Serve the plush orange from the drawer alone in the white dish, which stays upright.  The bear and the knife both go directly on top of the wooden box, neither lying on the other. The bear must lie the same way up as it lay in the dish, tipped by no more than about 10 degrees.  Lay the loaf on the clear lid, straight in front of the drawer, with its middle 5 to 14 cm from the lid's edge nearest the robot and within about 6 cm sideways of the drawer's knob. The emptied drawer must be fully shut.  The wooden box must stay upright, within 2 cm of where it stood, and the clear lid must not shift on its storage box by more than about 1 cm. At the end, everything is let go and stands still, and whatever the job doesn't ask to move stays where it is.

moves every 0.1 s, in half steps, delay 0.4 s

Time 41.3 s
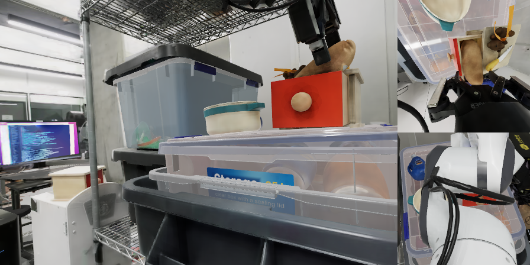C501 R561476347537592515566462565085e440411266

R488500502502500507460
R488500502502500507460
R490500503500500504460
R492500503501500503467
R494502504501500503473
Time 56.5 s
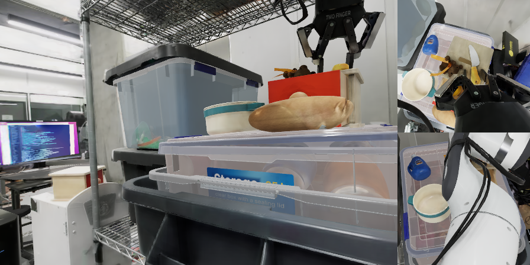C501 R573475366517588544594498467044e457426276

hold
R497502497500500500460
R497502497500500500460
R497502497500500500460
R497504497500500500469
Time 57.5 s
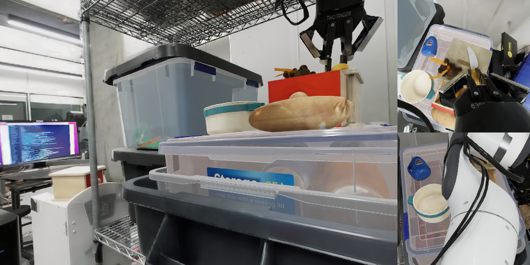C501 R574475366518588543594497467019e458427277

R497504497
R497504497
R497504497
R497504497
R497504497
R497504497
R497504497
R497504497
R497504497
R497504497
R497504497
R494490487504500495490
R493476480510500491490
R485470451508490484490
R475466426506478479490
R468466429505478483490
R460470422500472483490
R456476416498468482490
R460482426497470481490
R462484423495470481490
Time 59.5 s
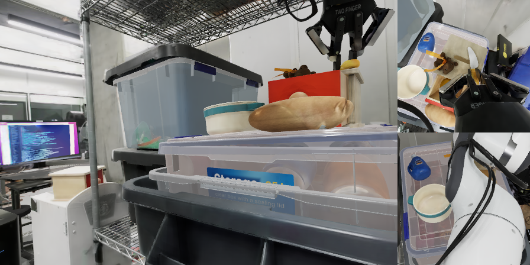C501 R575474359522587545595490472019e455422273

R464486428495472481490
R464486434494472483490
R468486451497478486490
R470482460492476482490
R475482466485472477490
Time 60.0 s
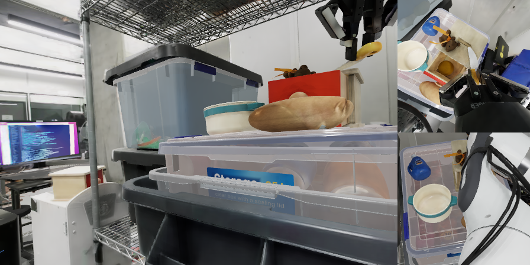C501 R572472346522587545598482487019e449415266

R476482478488476480490
R477480489485474479490
R476480495482470476490
R478478500476468473490
R478480502472466472490
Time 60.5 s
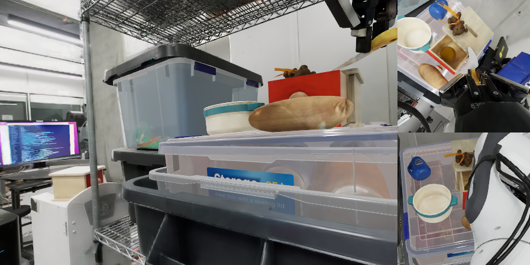C501 R570472336523589540596473504019e445411261

R479480505472464472490
R480480507472464472490
R482478508473464470490
R481476510473464470490
R480476512472464472490
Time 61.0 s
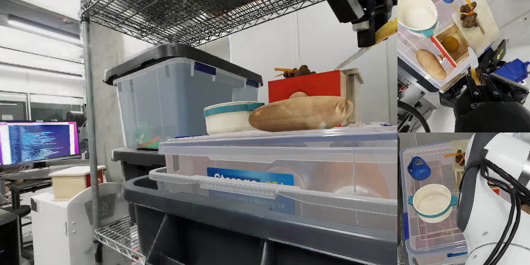C501 R569471335528591530591465523019e443410261

R480474514472464472490
R480476512475466475490
R480478512479470477490
R481482510489478485490
R482484508495484490490
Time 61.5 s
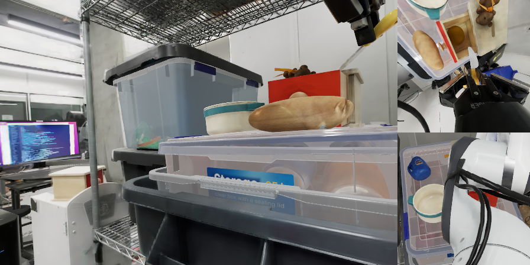C501 R568469335539591516576459549019e441410262

R483484506500488494490
R483484506502490494490
R483484506504490495490
R484484509503490497490
R483486506503492497490
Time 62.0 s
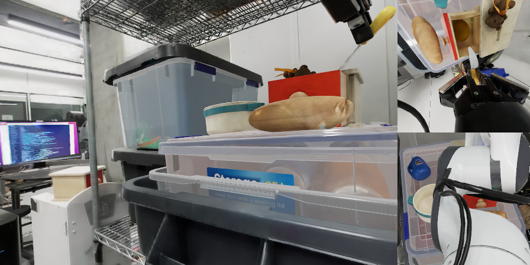C501 R568469336545589510568459560019e439409262

R485490505
R492496503
hold
R502504501
R504504500
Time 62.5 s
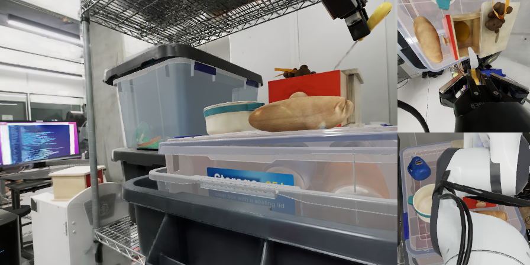C501 R566466337546588513565457562019e438408260

R506502502
R506500502
R506498502
R506498502
R506498502
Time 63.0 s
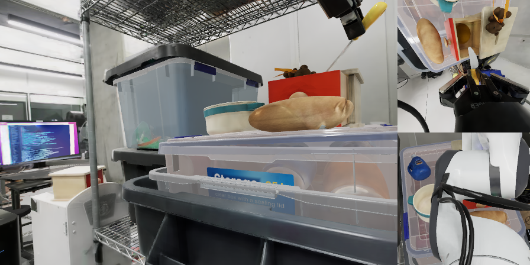C501 R565467337546588514565457563019e437408259

R506498502
R506498502
R506498502
R506500502
R506500502
R504502500
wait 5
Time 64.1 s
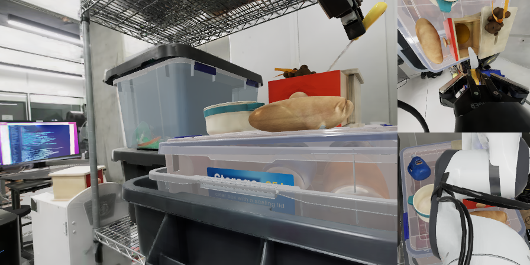C501 R566467337546588513565456563019e437408260

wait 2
R489510496497498503490
R481522493493496506490
R475526486493496508490
R469530481492494510490
R467522481493496506490
R466516478496496505490
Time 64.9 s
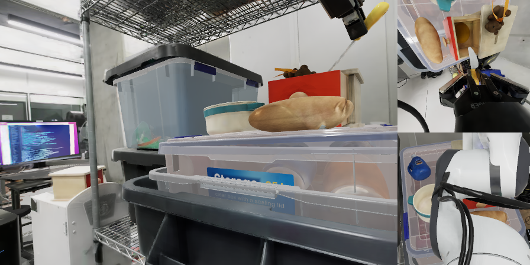C501 R566467337546588513565457563019e438408260

R465508475497496503490
R463504473
R462500472
R462500472
R462502472
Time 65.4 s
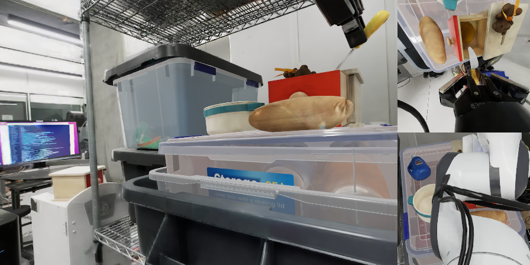C501 R564471335544589511566460564019e437408259

R461502474
R463502475
R463502475
R467504481
R472504485
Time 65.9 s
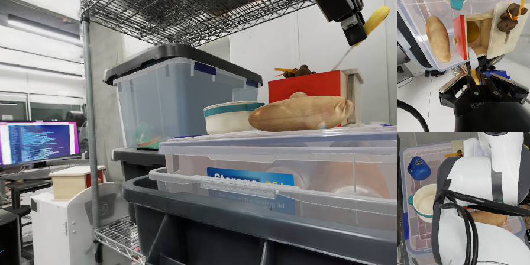C501 R562470332543590510566461565019e435406257

R476504491
R478506491
R487502501499498497490
R494500509498500495490
R502498516498502493490
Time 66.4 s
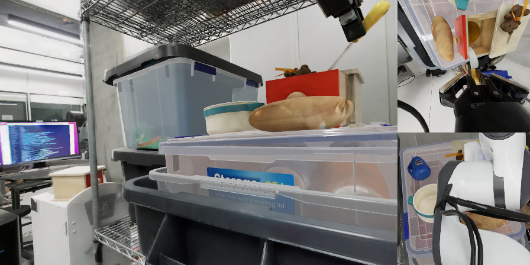C501 R560470330543590511566461565019e434405255

R506496522500502494490
R512496524500502494490
R515496523500502494490
R519496523500504494490
R520496525500504494490
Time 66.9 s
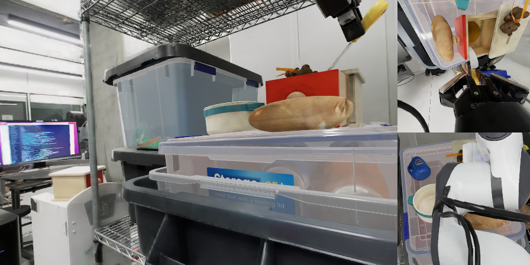C501 R560469331545589510565460565019e433405255

R522494526498504493490
R520494525498504493490
R516496519500502494490
R513498516
R510498513
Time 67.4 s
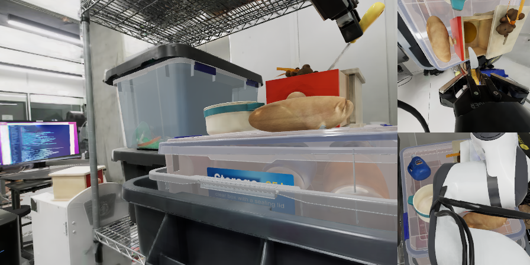C501 R561469333547588509564459565019e434406256

R509498510
R507498509
R507498509
R504500506
R502500505
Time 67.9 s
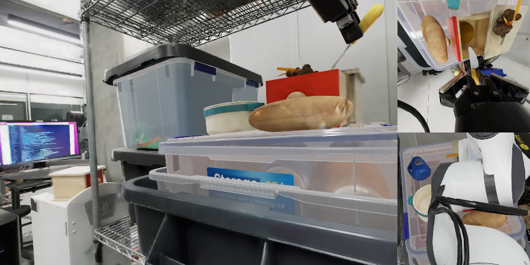C501 R563469334549587509564458564019e435406257

hold
hold
hold
hold
hold
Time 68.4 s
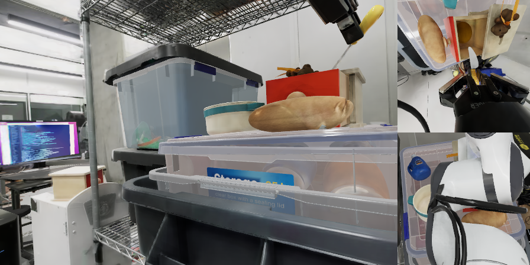C501 R564469336550586509564457564019e435407258

R496502505493500497490
R492502510484500492490
R488506519477500487490
R484508524474500485490
R483512521471500486490
R485512518470500488490
R490512515468498489490
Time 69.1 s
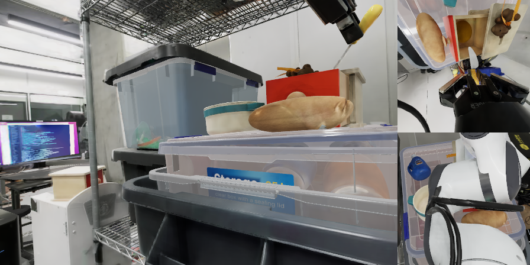C501 R563468337554584505561457567019e435407259

R492514514467498491490
R495516513467496491490
R495518513466496493490
R492522514465496495490
R490526515467496496490
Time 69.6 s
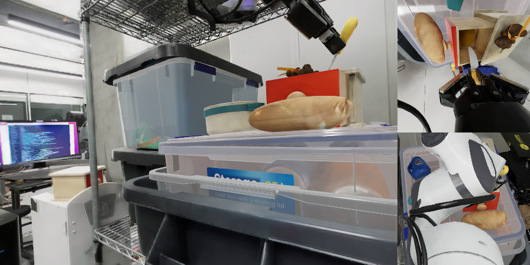C501 R561471342562578492555464575019e435409264

R489528517471498497490
R488528515474500501490
R493520508480500501490
R496512499490502505490
R500506494495502507490
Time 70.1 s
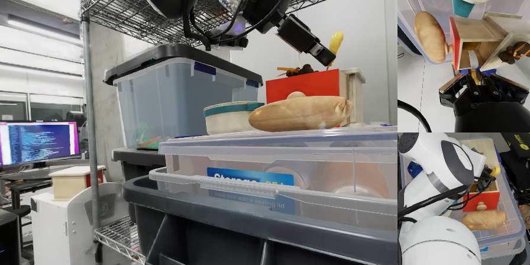C501 R559475347566572481550476583019e436411270

R501502487501502509490
R499504487502500512490
R499508487505500515490
R495510490507498516490
R497510492507496516490
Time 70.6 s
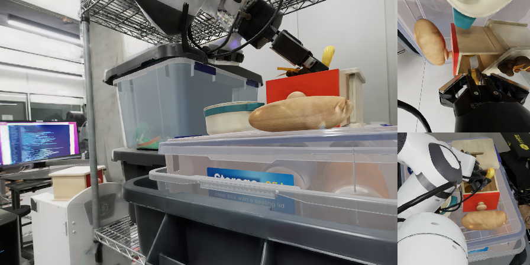C501 R558478349567571477550480584019e437413274

R496508494507496516490
R495508496509494516490
R495508496509494516490
R495508496509494516490
R493506495509494514490
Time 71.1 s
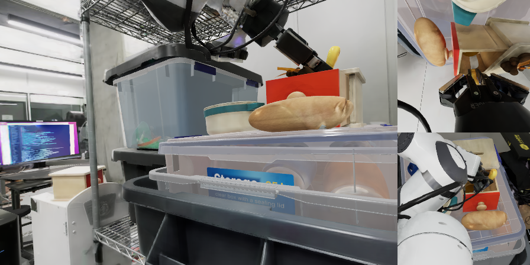C501 R559479347563574478552480583019e438413273

R493504497508494514490
R491502496505494510490
R489500496503494510490
R489498496503496510490
R489498496503496510490
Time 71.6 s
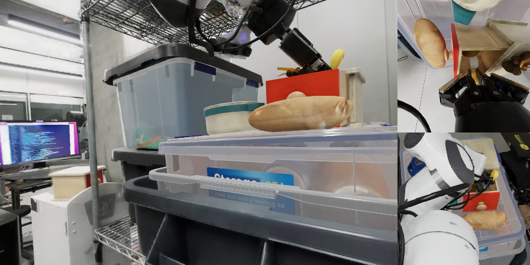C501 R560481347559579482553479582019e439413273

R491496494503496508490
R494498493502498505490
R493500495
R495502496
R494504498
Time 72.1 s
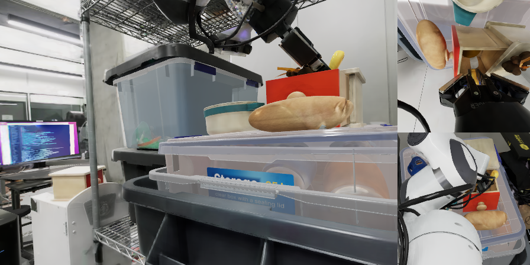C501 R559480347557581484552479583019e439413272

R495504496499500502490
R495504496
R497500497501500503490
R499498497
R499498497
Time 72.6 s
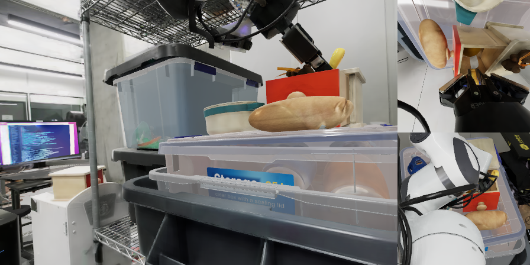C501 R559480347556582485552480583019e439413271

R501498498
R501498498499500502490
hold
hold
R500498500499500502490
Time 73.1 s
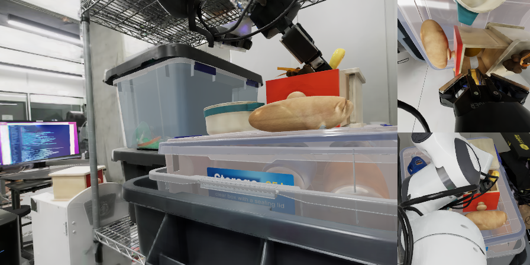C501 R559480346555582486552480583019e439413271

hold
R501498498
R503496499501500503490
R501496498
R503496499
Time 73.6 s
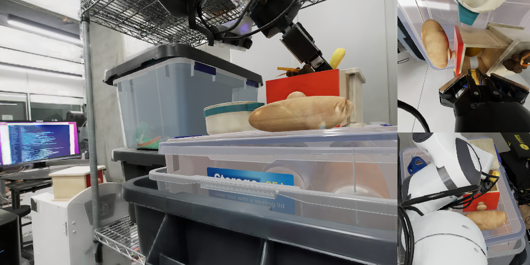C501 R559480346554583486552480583019e439412270

R502496501
R502496501
R502496501499500502490
R502496501
R502496501
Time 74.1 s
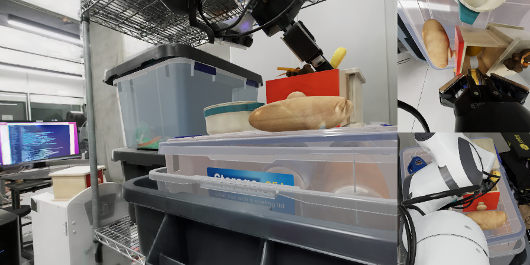C501 R559480346553583487552480583019e439412270

hold
R501500503501500503490
hold
R504502501
R504502501
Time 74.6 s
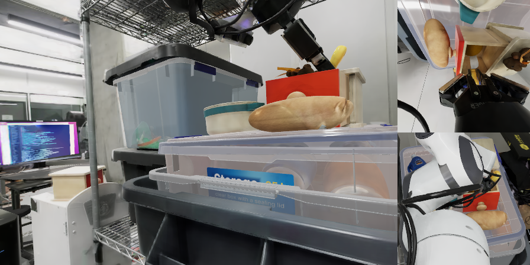C501 R559479345553584487552481583019e439412270

R501502503
R501502503
hold
hold
hold
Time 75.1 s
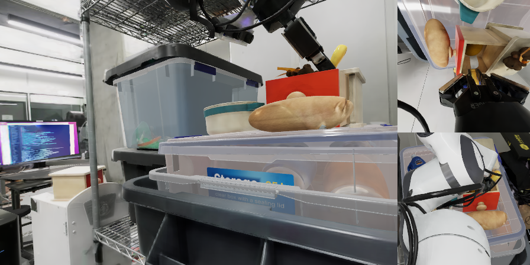C501 R559479346552585487552481583019e439412270

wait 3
R501498498
R501498498501500503490
hold
hold
R501498498501500503490
hold
R501500498503500503490
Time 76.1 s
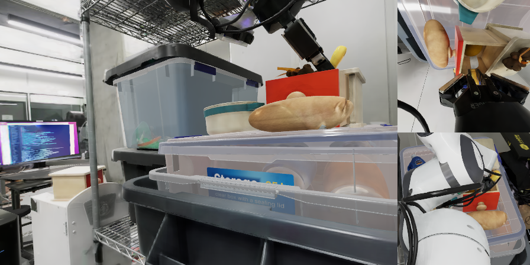C501 R559479346551585487552481583019e440413270

hold
hold
hold
R500498500504500501490
hold
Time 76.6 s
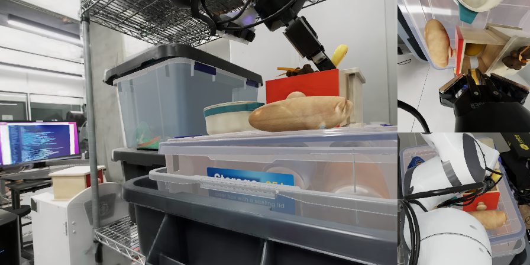C501 R559479345550586488553481583019e440413270

hold
hold
R500498500504500501490
hold
R501496498
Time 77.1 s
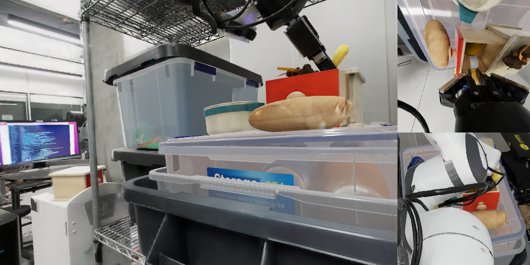C501 R559479345549587489553480583019e440413270

R500496500504500501490
hold
hold
R500498500503498503490
R500498500
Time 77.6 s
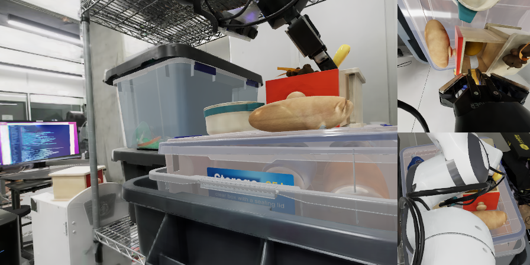C501 R559479345548587490553480582019e440412269

hold
R500498500504500501490
hold
hold
R498500499503500503490
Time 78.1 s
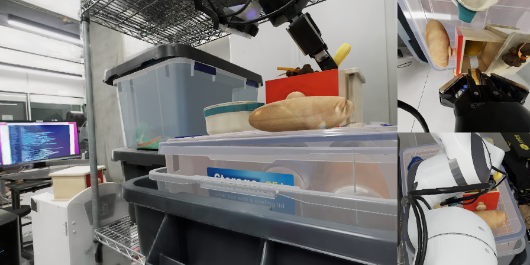C501 R559478345547588492553480582019e440412269

hold
R499500497
hold
R499498497501500503490
hold
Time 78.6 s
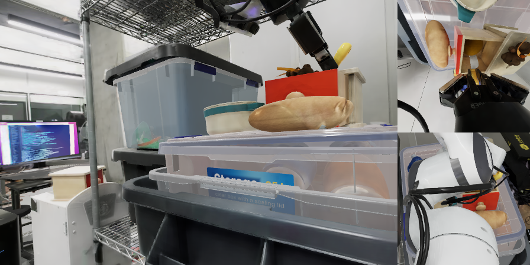C501 R559478345546589493554479582019e440412269

R501500498503500503490
hold
R501498498
hold
R500498500501502503490
